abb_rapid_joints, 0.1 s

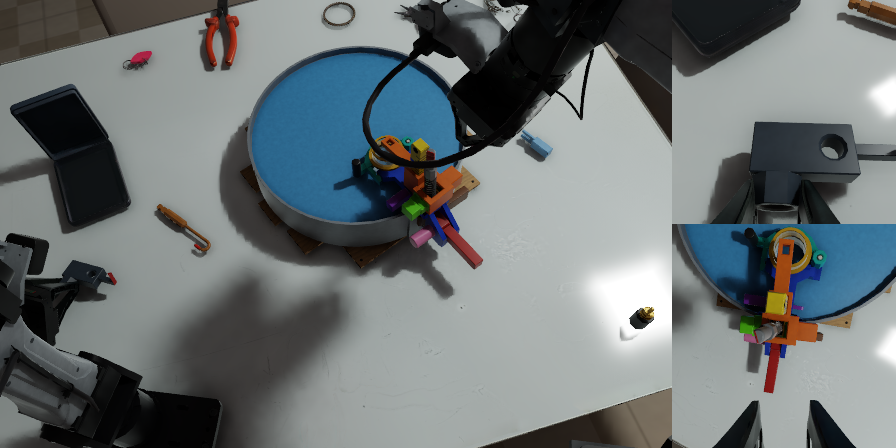R joints 37 102 107 -79 -8 -16, 289 -54 242, 14 27 -95, 81 -58 -5, 24. L joints 80 84 26 -34 48 89, 149 441 31, 72 -15 -67, -15 -99 6, 22. Camera -88 -1 737, 46 12 -88, 13 -99 -7
T_ROB_R: MoveAbsJ [37.0,101.6,106.7,-79.0,-7.6,-15.8], vmax, fine, tool0;
T_ROB_R: g_MoveTo 23.9;
T_ROB_L: MoveAbsJ [80.4,84.1,25.6,-34.0,47.6,88.7], vmax, fine, tool0;
T_ROB_L: g_MoveTo 21.5;

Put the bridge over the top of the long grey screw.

T_ROB_R: MoveAbsJ [34.0,98.6,103.5,-77.8,-15.1,-17.8], vmax, fine, tool0;
T_ROB_R: g_MoveTo 24.8;
T_ROB_L: MoveAbsJ [75.9,76.2,29.0,-38.8,45.7,84.7], vmax, fine, tool0;
T_ROB_L: g_MoveTo 8.9;
